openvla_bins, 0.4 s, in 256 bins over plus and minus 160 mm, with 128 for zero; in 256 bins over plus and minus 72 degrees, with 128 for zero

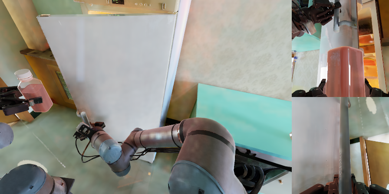R -318 160 744, -62 -16 77, -75 43 -51, 24. L -408 -9 511, 69 -22 68, -68 -50 53, 68. Camera 773, 3 -74 -67

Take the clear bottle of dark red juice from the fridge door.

136 130 118 128 128 128 133 128 128 128 128 128 128 85
